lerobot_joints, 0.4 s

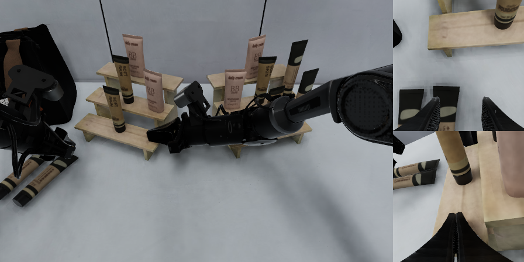R joints 24 145 -89 -75 -53 56, 435 68 54, 17 94 -29, 91 -26 -31, 0. L joints -10 100 -44 3 4 12, 382 232 84, 57 -12 -81, -38 -92 -13, 37. Camera 29 -13 439, 74 -2 -68, -1 -100 1
{"right_j1.pos": 24.4, "right_j2.pos": 144.9, "right_j3.pos": -88.9, "right_j4.pos": -74.6, "right_j5.pos": -52.7, "right_j6.pos": 55.7, "right_grip.pos": 0, "left_j1.pos": -9.8, "left_j2.pos": 99.5, "left_j3.pos": -44.4, "left_j4.pos": 3.3, "left_j5.pos": 3.6, "left_j6.pos": 11.5, "left_grip.pos": 37}

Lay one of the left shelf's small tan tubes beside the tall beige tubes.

{"right_j1.pos": 24.4, "right_j2.pos": 145.5, "right_j3.pos": -88.5, "right_j4.pos": -75.1, "right_j5.pos": -51.1, "right_j6.pos": 55.6, "right_grip.pos": 0, "left_j1.pos": -12.4, "left_j2.pos": 101.7, "left_j3.pos": -31.8, "left_j4.pos": 6.2, "left_j5.pos": -38.6, "left_j6.pos": 5.8, "left_grip.pos": 41}
